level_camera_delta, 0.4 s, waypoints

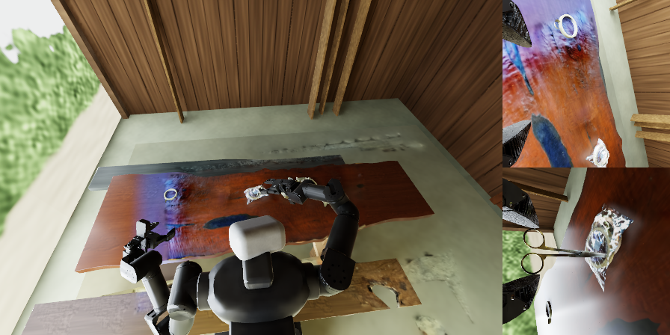R 53 1130 762, -67 60 44, -55 -1 -83, 63. L -468 1054 466, 23 58 78, 95 3 -30, 92. Camera 1306, -1 78 63, 100 2 0

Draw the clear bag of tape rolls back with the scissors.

R504498480500500500459
